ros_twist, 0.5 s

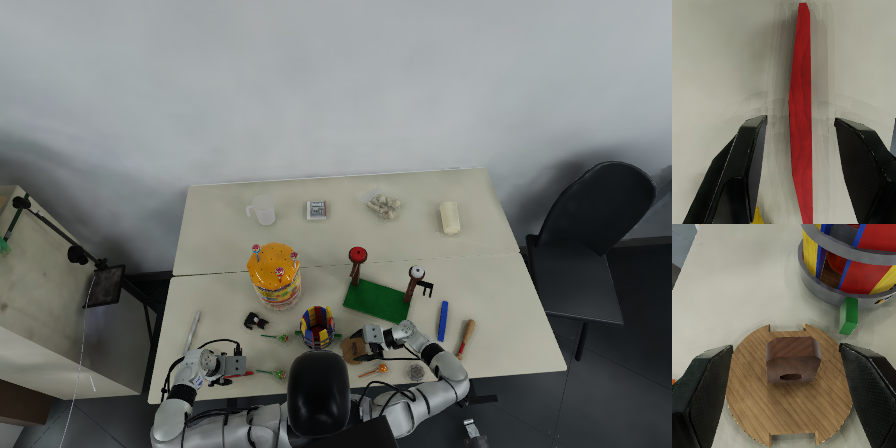R 218 -88 36, -7 87 -50, 100 7 -2, 58. L 165 276 22, 3 -27 -96, -100 2 -4, 37. Camera -106 -13 1159, 57 -3 -82, -5 -100 0

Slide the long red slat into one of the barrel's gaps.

right_twist: {linear: {x: 0.000, y: 0.000, z: 0.000}, angular: {x: 0.00, y: 0.00, z: 0.00}}
right_gripper: {position: 0.059}
left_twist: {linear: {x: 0.003, y: -0.003, z: 0.000}, angular: {x: -0.01, y: -0.02, z: -0.01}}
left_gripper: {position: 0.037}
